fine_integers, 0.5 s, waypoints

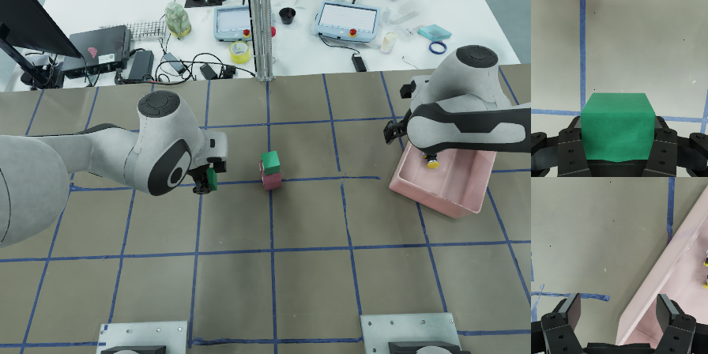R 607 -393 166, 7 0 -100, 0 -100 0, 64. L 487 177 191, 1 0 -100, -100 -6 -1, 44. Camera 183 -11 876, 41 3 -91, -2 -100 -4
60710,-39306,16573,31372,-55,1050,6421,48735,17716,19108,-22853,21526,-91,4434

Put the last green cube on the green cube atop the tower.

63144,-56309,13521,31406,-1071,-12,6414,54531,3784,23378,-24157,19987,-9,452
